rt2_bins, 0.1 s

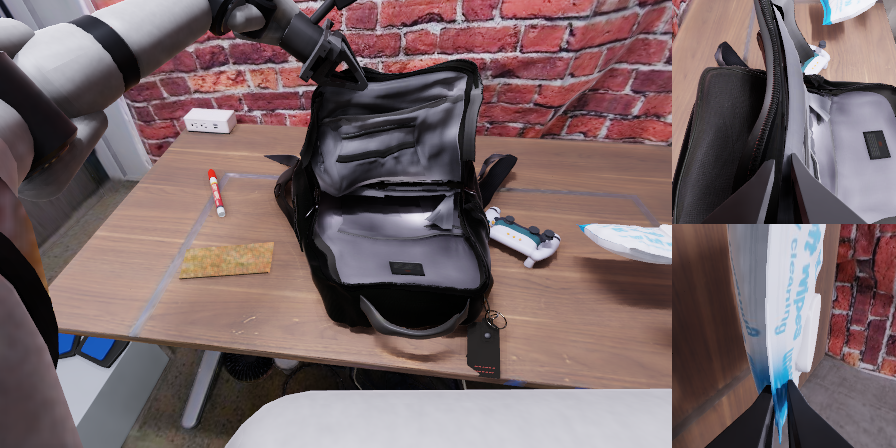R 373 -509 154, 84 -12 -53, 53 -7 85, 7. L 604 21 320, -2 -81 -59, -100 5 -3, 10. Base. Camera 64 61 542, 70 0 -71, 0 -100 0

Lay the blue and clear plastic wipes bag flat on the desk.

0 127 122 124 127 128 126 255 128 128 128 128 128 128 234 128 128 128
